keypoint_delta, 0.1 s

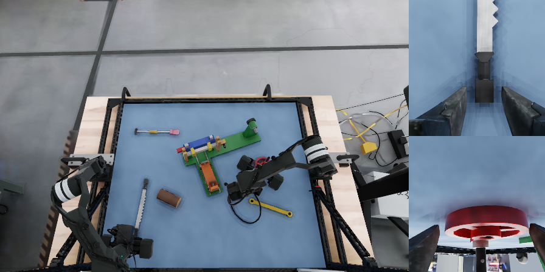R 242 1014 325, 38 71 59, -84 0 54, 79. L -284 1010 33, 4 93 37, 100 0 -10, 29. Camera 1031, -1 91 42, 100 1 0

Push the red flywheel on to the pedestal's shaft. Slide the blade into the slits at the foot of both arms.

R501502502504500497496500502 L500503501496501501505500500
